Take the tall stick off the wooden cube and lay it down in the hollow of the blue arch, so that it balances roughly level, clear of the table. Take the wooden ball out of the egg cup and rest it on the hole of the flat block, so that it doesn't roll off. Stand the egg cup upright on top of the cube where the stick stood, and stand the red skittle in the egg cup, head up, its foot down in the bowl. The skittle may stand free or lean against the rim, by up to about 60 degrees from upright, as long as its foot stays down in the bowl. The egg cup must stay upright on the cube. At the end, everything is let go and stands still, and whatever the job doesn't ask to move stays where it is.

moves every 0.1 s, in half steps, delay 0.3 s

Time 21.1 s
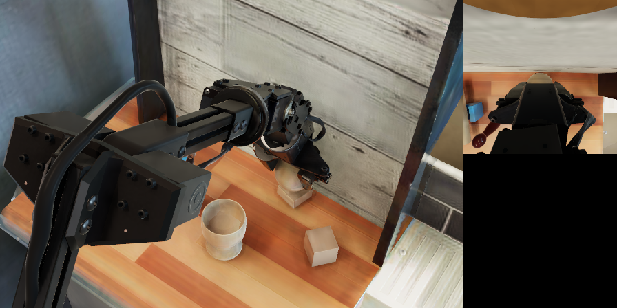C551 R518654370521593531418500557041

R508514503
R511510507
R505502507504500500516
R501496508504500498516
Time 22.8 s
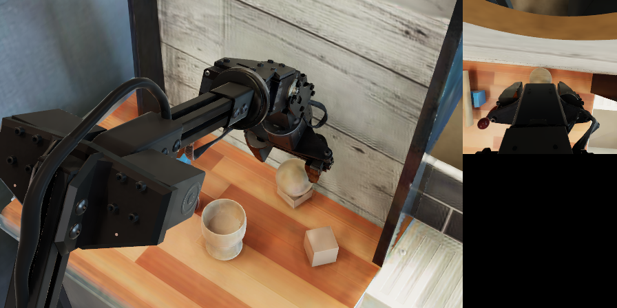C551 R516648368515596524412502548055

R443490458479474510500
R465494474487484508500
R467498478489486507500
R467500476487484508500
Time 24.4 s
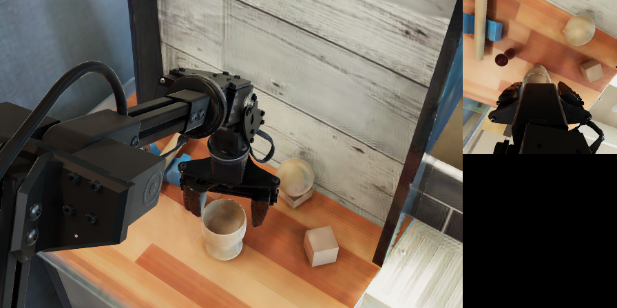C551 R500651353500600499402500520055

hold
R490516499500502502500
R486528498
R484530498498502502500
R486524498
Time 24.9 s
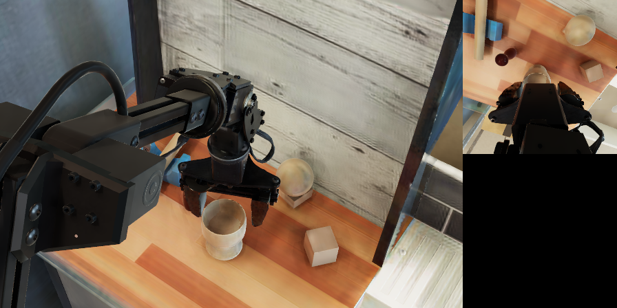C551 R500651354500600500402500520055

R492524497
R498520498
R500518496
R502518496
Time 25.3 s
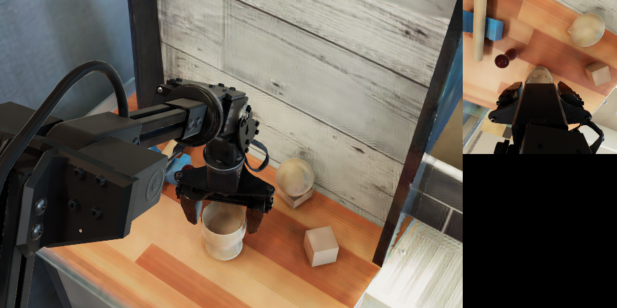C551 R499655353500600500402500519055

R502506502500502500494
R503494506502502498494
R500494504502502498488
R500498500500502500488
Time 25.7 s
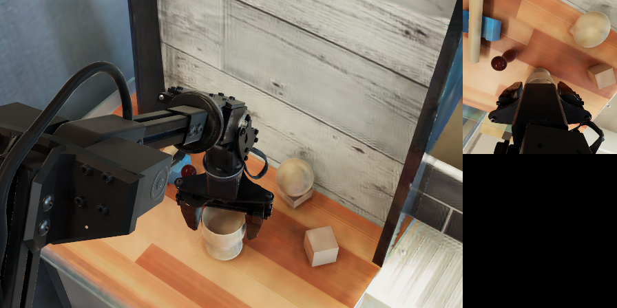C551 R499658353499600499402499519054

R502498500500500500488
R500500500500500500494
R500500500500500500494
R502500500500500500494
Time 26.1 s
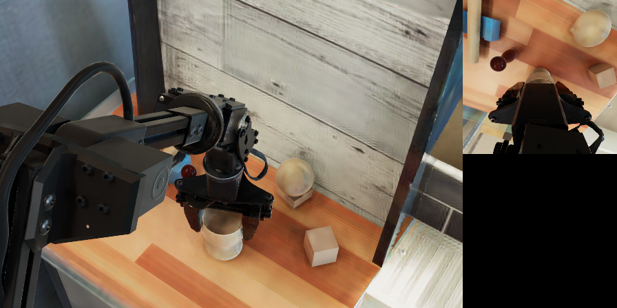C551 R499658353499600499402500520048

R512478499502508500504
R524454497502514500500
R545458493498522498500
R569472490498528496500
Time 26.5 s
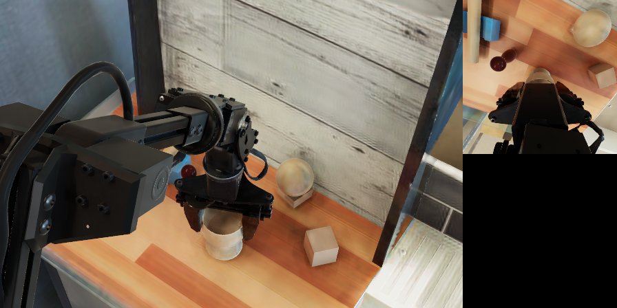C551 R498658353499600499402499520048

R559488487496522498500
R559484489498522498500
R561482491498526498500
R559482491500524498500
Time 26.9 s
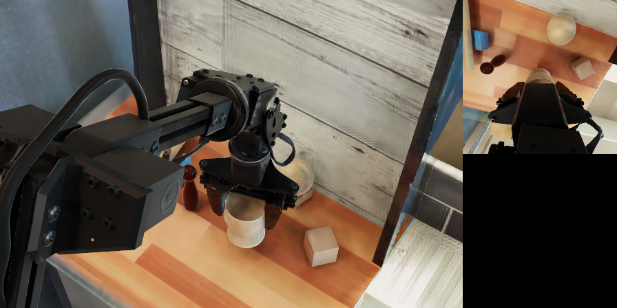C551 R508650353499600500406499535048

R555486490500520498500
R543492489498518500500
R538490494498516500500
R531494492498512498500
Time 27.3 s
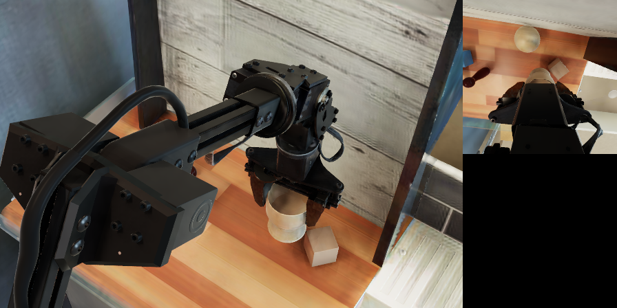C551 R518647352500600501412499548048

R523496493498510498500
R515504494498508500500
R514508498500506500500
R516512498500508498500
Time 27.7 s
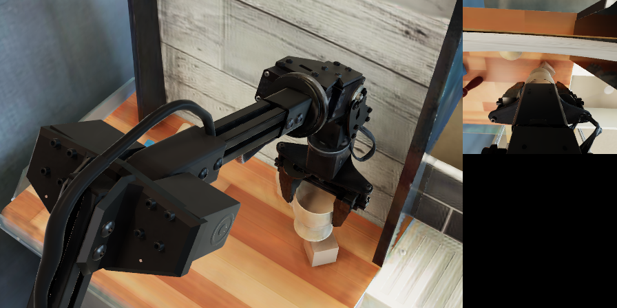C551 R523646352499600500417499555048

R514510498500508498500
R504502500500502500500
R498494498
R500494500
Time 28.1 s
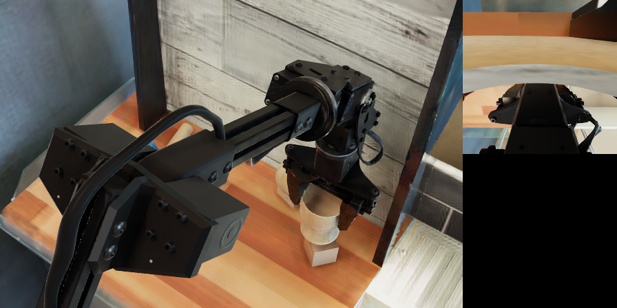C551 R524647352499600500419499558048

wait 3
R505506491500498498500
R510514485500496496500
R509510487
R505510493
R502512500500500500500
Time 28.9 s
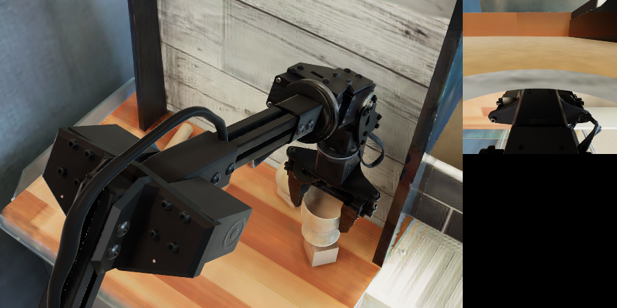C551 R524649351499600500419499558048

R498514500
R496512500498498502500
R500502502500498500514
R503492506502498498509
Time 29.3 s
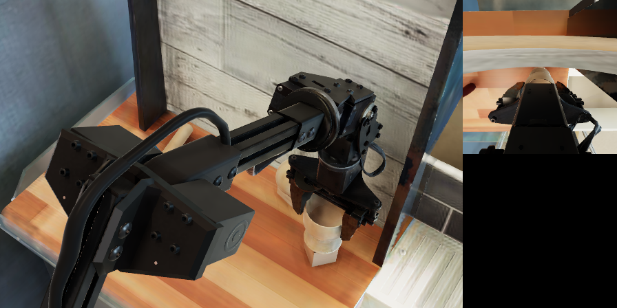C551 R525650350500600500419500559048

R502494504502500498506
R502496502
hold
hold
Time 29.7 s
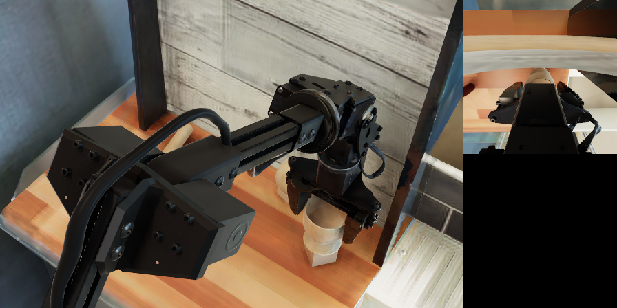C551 R525650350500600500419500559055

R494474505500496500500
R487448512502492498500
R462450518500484500494
R442462525500478500494
R442480521498480500488
R438492525498480500488
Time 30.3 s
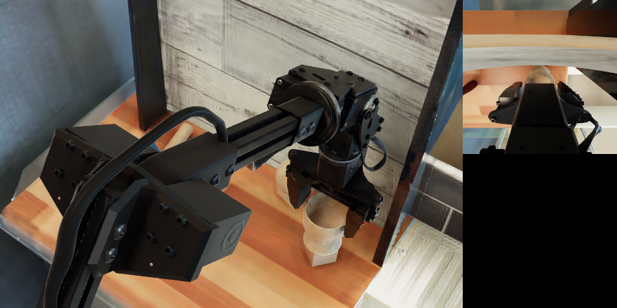C551 R524644351500600501418500557053

R437500529500478500492
R441502529502478500500
R433508532500478502500
R431512534500480502500
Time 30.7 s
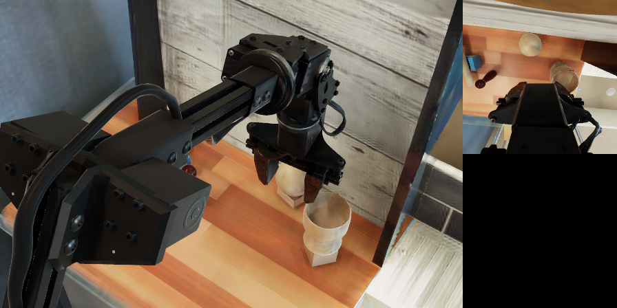C551 R513642356500600500411500545040

R429516532498480504500
R454510521500486502500
R460510519500488502500
R458506523502488500500
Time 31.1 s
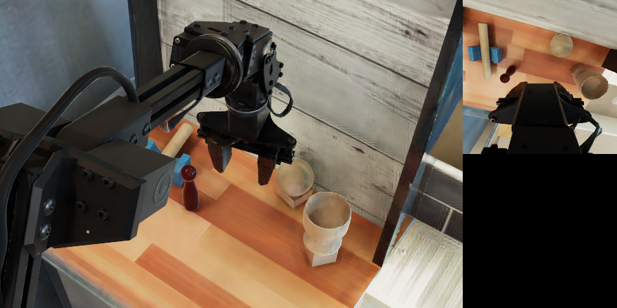C551 R501643362500600500405500532040

R460506523502486500500
R460506521502486502500
R473512513500490500500
R485518506
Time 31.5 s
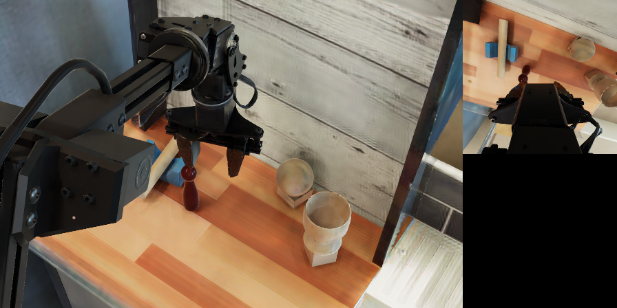C551 R493644365500600500403500525040

R488520503500494500500
R492518499
R492514499
R498502500
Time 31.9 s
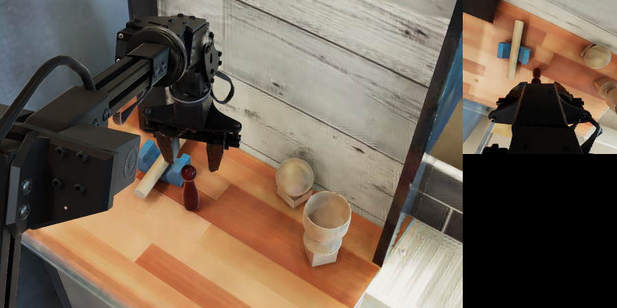C551 R490646367500600500402500520040

R505490506502500500500
R502492504
hold
hold
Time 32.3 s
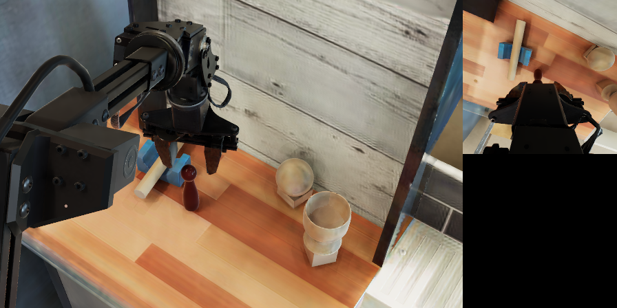C551 R490647367500600501402500519039

hold
R492516499498500500500
R487530495
R485534494498502502500
R485528494
R494524497
R500520498
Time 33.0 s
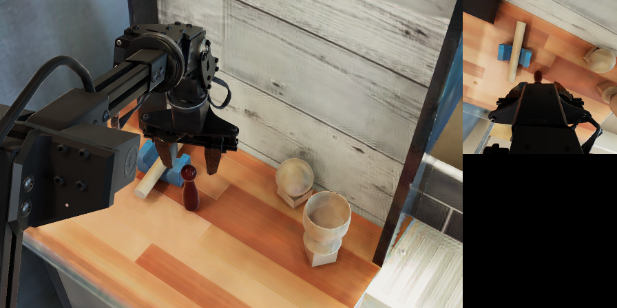C551 R489650367500600501402500519039

R502522498
R502520498498502500500
R502516498
R502500502502502500494
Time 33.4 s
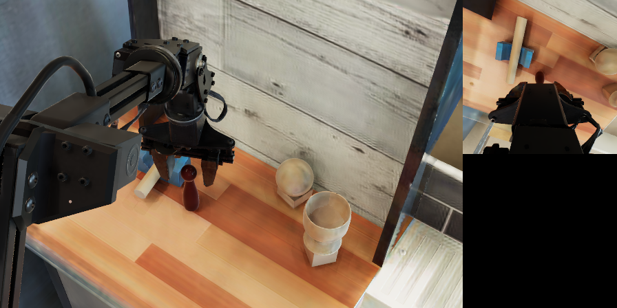C551 R489653367500600500402500518039

R503492506504500500494
R503494506502500500488
R500498502502502500488
R498498502502502500488
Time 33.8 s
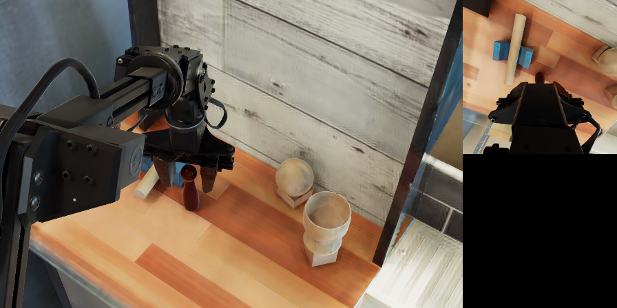C551 R489655366500600499402500518035

R500498500500502500488
R500500502500500500488
R500502500500500500490
R500500500500500500491
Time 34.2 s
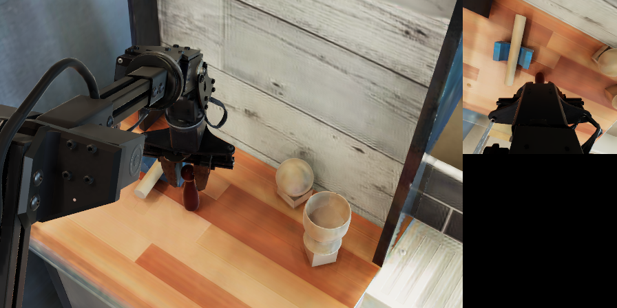C551 R489655366500600500402500518018

R500498500500500500494
R500502500500502500494
R500500500500502500504
R500476500
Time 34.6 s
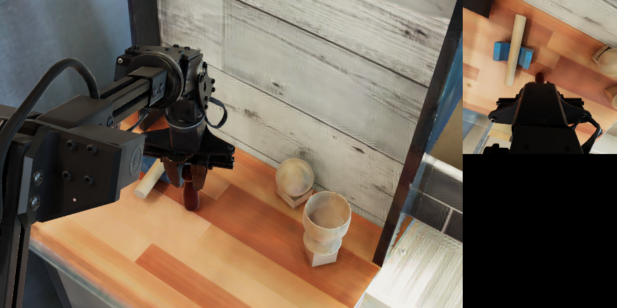C551 R489655366500600500402500518017

R500450502502502500500
R518424496502504500500
R537410488502506500500
R554426480504510500500
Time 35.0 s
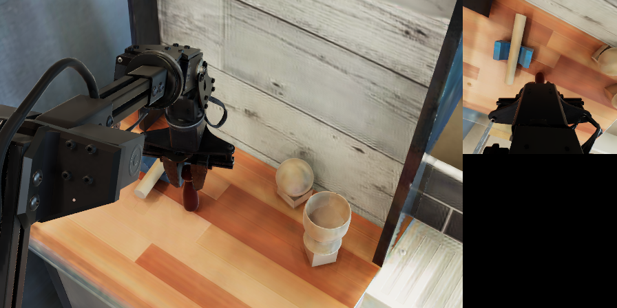C551 R489652366499600499402500518017

R567450474504516500500
R563466473500514500500
R559470473500512500500
R561468471500512500500
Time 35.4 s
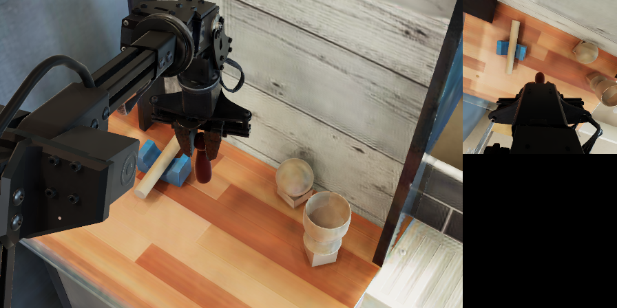C551 R495639364500600501403500523017

R559468473500512500500
R563470471500514500500
R567474468500514500500
R559478471500512500500
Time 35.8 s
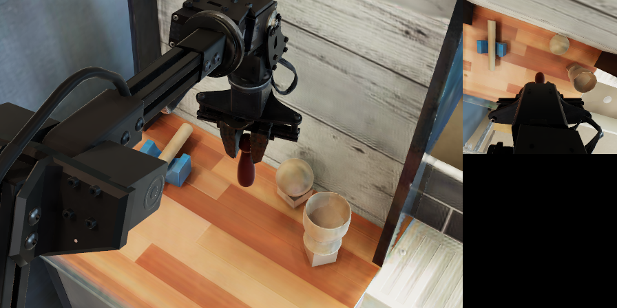C551 R507633359500600500405499531017

R555486474498512500500
R548494476498512502500
R544498479498510502500
R532504480496506502500
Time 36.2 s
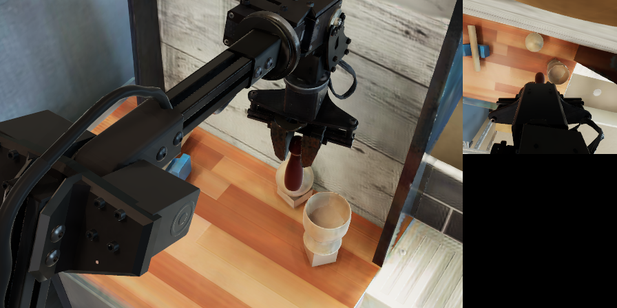C551 R517629355500600501407499537017

R519514488498506502500
R507520493500506500500
R503522494498506500500
R502522496
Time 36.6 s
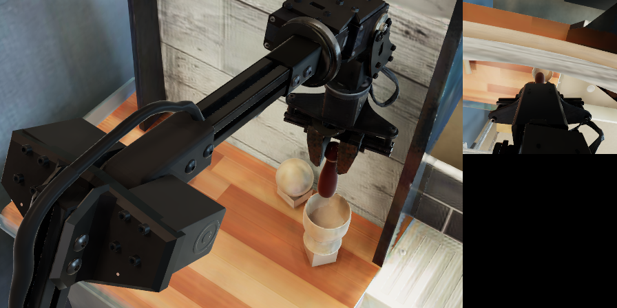C551 R525627351499600500409499542017

R504518498500504500500
R502504500
R498492504502500498500
R500494502
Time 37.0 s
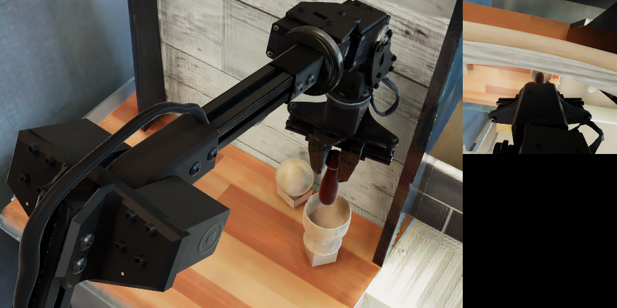C551 R525630351499600500409499542017

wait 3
R503520494498500502500
R505534487
R505530487
R503530492
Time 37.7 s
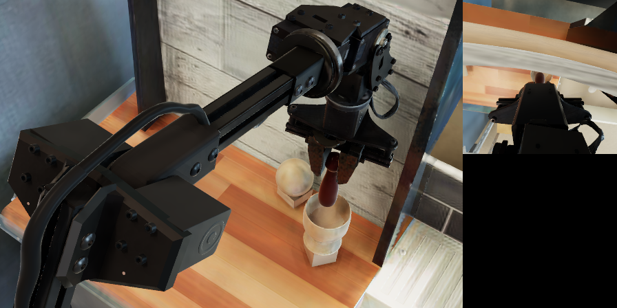C551 R525631352500600501410499543017

R500530498498498500500
R498526500
R496518498
R498514498
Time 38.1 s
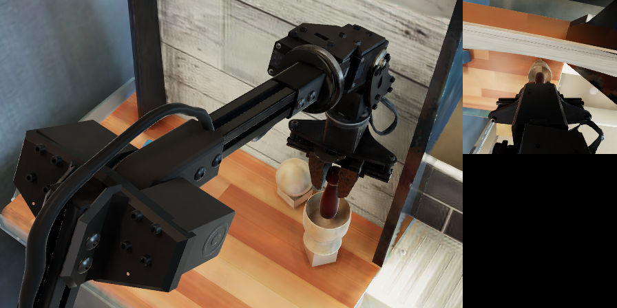C551 R525636351500600501410499544017

R500516498
R502514498
R500504500500500500522
R502492502502500500522
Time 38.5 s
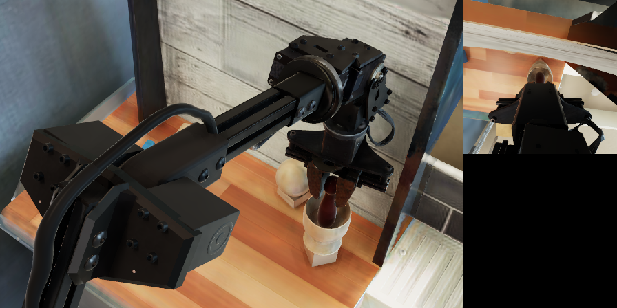C551 R525639350500600501410499544017

R502494502502500500515
hold
hold
hold
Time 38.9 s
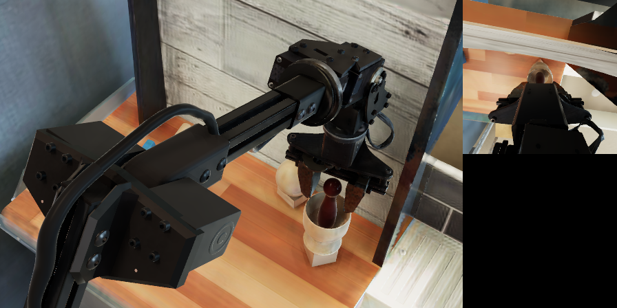C551 R525639350500600500410499544037

R500478498
R498458502
R496442496
R491428493
R486446483
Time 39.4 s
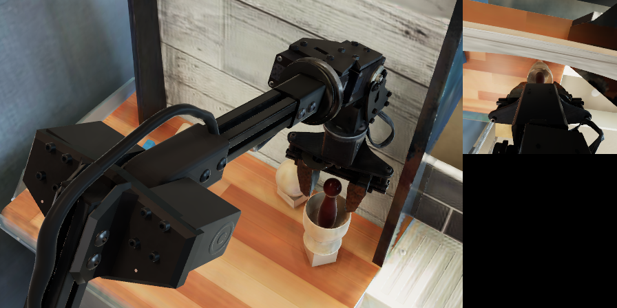C551 R525637350499600500410499544038

R484470480
R483484478
R486492481
R490494487
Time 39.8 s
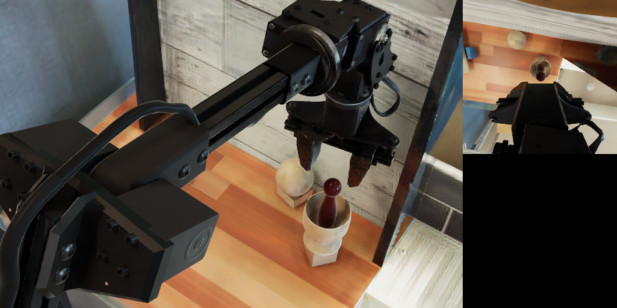C551 R524627349500600501410500543038

R493492491
R493494491
R493492489
R493492491
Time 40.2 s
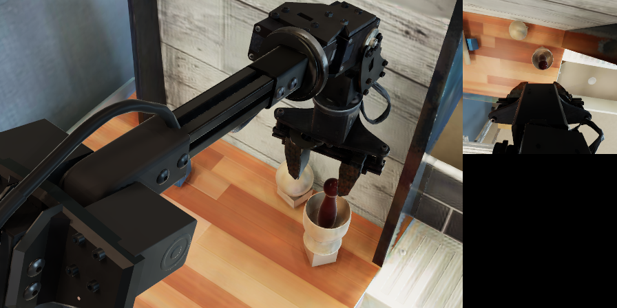C551 R521625345499600500410499543038

R498496496
R500504502
R500504502
hold
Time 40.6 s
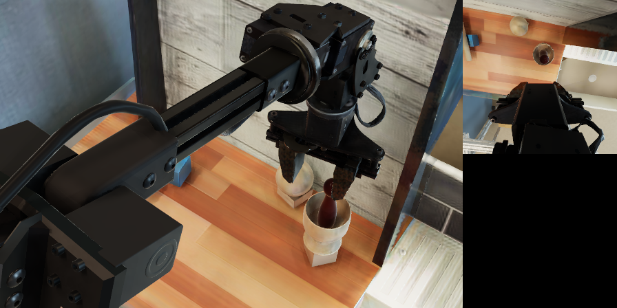C551 R520624344499600500410499543038

hold
hold
hold
hold
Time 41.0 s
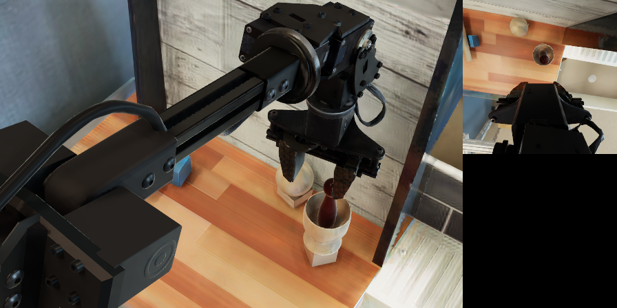C551 R520624344500600501410499543038

hold
hold
hold
hold
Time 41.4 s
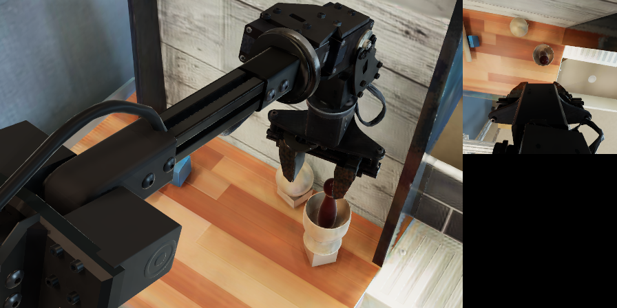C551 R520624344500600501410499543038

hold
hold
hold
hold
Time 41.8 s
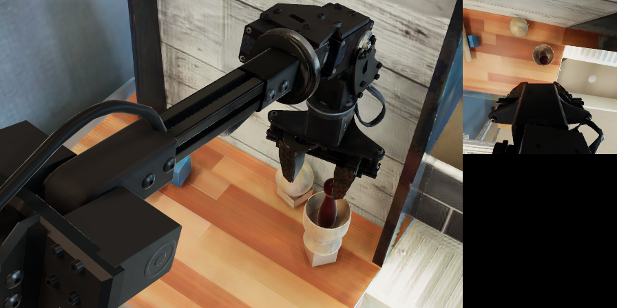C551 R520624344500600501410499543038

hold
hold
hold
hold
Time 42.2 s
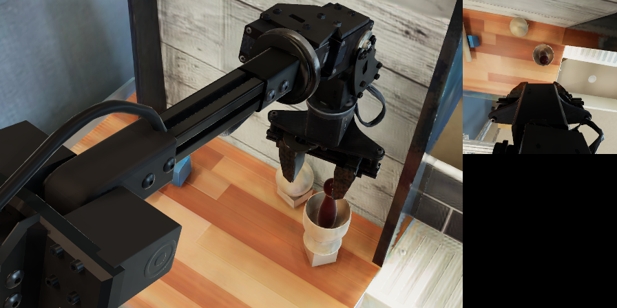C551 R520624344500600501410499543038

done
